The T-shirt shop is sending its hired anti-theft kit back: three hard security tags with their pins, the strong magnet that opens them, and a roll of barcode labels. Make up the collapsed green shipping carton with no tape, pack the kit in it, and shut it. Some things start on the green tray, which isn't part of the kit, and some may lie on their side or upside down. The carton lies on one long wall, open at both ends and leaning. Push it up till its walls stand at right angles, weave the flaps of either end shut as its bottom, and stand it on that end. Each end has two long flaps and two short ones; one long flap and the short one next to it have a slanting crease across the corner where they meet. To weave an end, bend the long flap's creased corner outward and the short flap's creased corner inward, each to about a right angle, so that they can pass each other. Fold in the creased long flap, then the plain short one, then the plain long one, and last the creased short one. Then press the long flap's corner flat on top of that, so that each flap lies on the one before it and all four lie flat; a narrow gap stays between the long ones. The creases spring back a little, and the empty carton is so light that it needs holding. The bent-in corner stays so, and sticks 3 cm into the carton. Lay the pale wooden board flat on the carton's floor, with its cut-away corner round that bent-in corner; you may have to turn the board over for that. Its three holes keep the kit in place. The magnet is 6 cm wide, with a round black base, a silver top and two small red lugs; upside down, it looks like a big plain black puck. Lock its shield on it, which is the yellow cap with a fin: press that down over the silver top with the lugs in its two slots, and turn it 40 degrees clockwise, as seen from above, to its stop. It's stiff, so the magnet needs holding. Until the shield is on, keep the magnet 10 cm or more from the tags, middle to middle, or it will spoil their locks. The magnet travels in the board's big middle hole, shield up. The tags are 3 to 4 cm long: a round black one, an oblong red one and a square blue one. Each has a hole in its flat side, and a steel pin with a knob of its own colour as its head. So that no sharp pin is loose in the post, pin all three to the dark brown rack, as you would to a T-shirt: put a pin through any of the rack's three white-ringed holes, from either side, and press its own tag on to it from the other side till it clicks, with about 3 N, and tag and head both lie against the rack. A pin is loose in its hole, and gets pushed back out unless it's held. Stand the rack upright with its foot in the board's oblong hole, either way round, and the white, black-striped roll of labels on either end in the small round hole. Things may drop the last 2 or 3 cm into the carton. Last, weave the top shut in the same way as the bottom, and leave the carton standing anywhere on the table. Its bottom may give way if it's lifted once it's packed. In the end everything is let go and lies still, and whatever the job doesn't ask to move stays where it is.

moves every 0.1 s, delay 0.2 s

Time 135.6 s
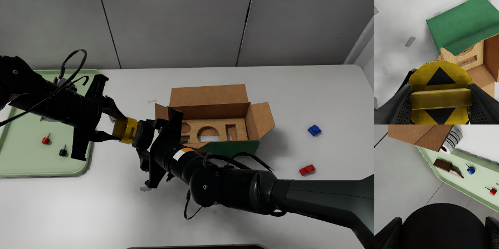C558 R477632323443547568465561429062 L466623321552584517519470593040

R496496498 L511507497
R495495498 L510506497
R495494498 L509505497497501499490
R495494498 L509505497497501498490
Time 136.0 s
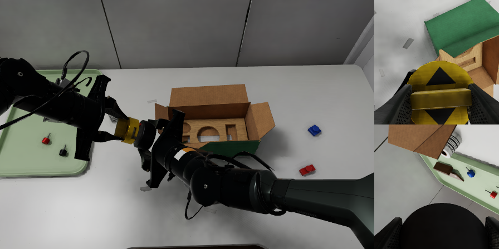C558 R478633323444547568465561429062 L467624321551584517519469593040

R496495498 L509505496497501498490
R496495498 L509505497497502499490
R496495498 L508504497498501499490
R496495498 L508503497
R495493498 L508502497
R495493498502498500490 L507502496
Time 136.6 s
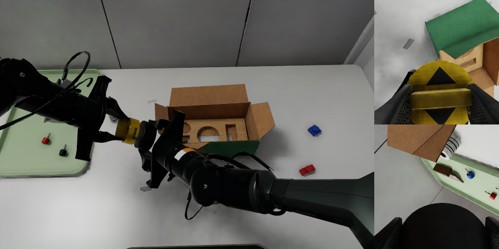C558 R478633323444548568465560428062 L467625321551584517518470594040

R495493498502498500490 L507502496
R495493498502498500490 L507502496498501498490
R495493498502497500490 L507502496498502498490
R495493498502497500490 L507502496498502499490
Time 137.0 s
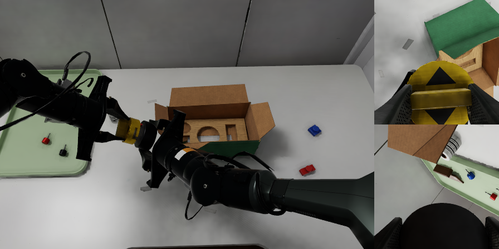C558 R478633324444548568464560428062 L467625322551584517518470594040

R495493498502498500490 L506502496498502499490
R495493498502498500490 L507502496498502498490
R495493498503497500490 L507502496498502498490
R494493498503497500490 L506502496498502499490
R495493498502498500490 L506502496
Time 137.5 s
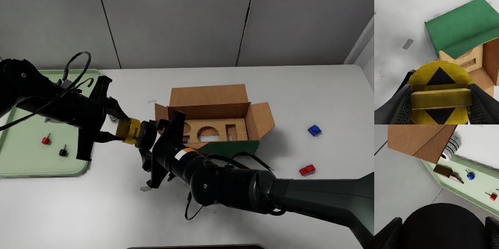C558 R478634323444548568464560428062 L467625322551584517518470594040

R495493498502498500490 L509503496
R495493498502497500490 L511504496
R494493498502497500490 L512505496
R494493497502497500490 L514506496498502499490
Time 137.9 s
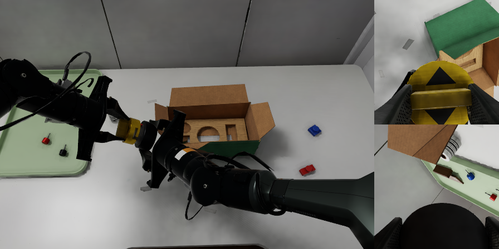C558 R478634324445548568464560428062 L467625322551584518518470594040

R493493497502497500490 L512505495497502499490
R493492496502497501490 L511505494497502499490
R492491495503497501490 L511504494497502498490
R492491495503497501490 L511504493497502498490
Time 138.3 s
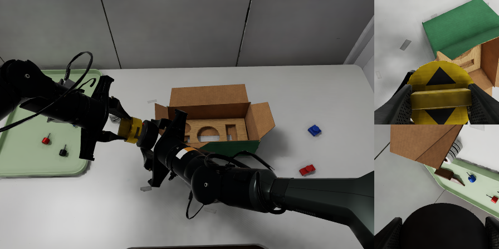C558 R479634324445548568464560429062 L468625322550584518518469593040

R492491495503497501490 L510504493497502498490
R491491495503496501490 L510504493497502498490
R491491495502496501490 L510504493497502498490
R491491496502496501490 L510503494497502498490
R491490496503497501490 L510503494497502498490
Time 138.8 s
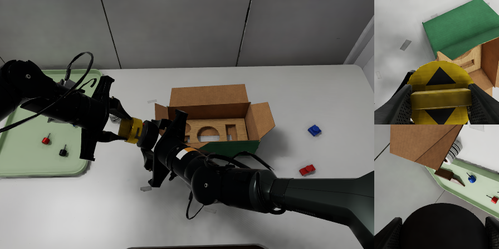C558 R479634324445548568464560429062 L468625322550585518518469594040

R491490496503497501490 L510503494497502498490
R491490496503496501490 L510503494497502498490
R491490496503496501490 L510503494497502498490
R491490496503497501490 L510503494497502498490
R491490496503497501490 L503499494497502498490
R491490496503497500490 L496494494497503499490
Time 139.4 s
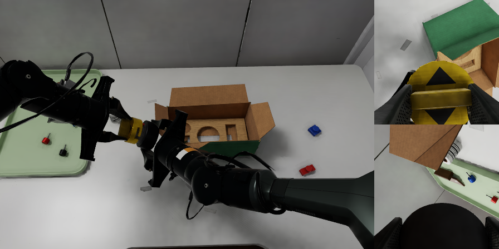C558 R479634324445548568464560429062 L468625322550585518518469594040

R491490496503497500490 L489491495498503499490
R492490497503497501490 L484487497
R495492499 L481484499
R500495501 L479483501
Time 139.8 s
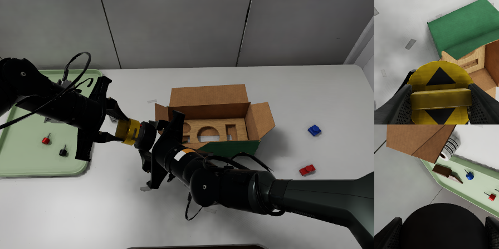C558 R477633323443547568466561429062 L466624321551585515519472594040

R504499502 L487488502
R507503503 L494493503
R508506504497503500490 L498497504
R508506504498503500490 L498498504
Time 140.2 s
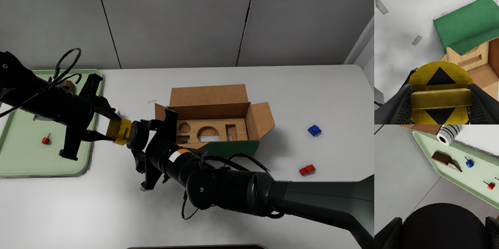C558 R474630322440544567468563429062 L463622320553584512521473594040

R507506503498502499490 L497497505
R506505502 L496497504
R505505502 L495498504
R504505502 L495498504
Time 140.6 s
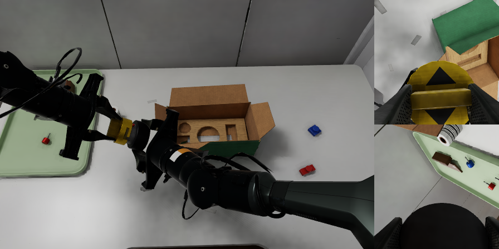C558 R475630322441545567467562429062 L464622320553584513521473594040

R503505501 L495498504
R502504500 L495498503
R501504500 L496498502
R501503500 L497498502
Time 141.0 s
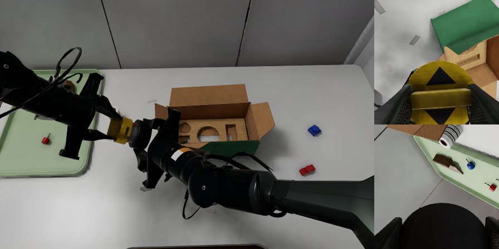C558 R476631322441545567466562429062 L464622320553584514520472594040

L498498501
L498498501
L499498500
hold
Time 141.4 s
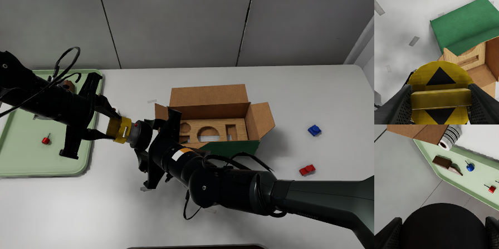C558 R476631322442546567467562429062 L463621320552584514520472594040

hold
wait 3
L500501500496498499490
L501502499493496499490
L502503498493496499490
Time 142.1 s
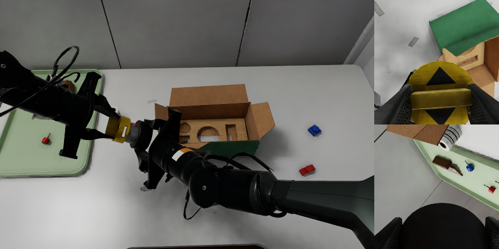C558 R476631322442546567467562429062 L463621321552584515520471594040

L504507498494497499490
L506509498496499500490
L507509498496500500490
L510511497496500500490
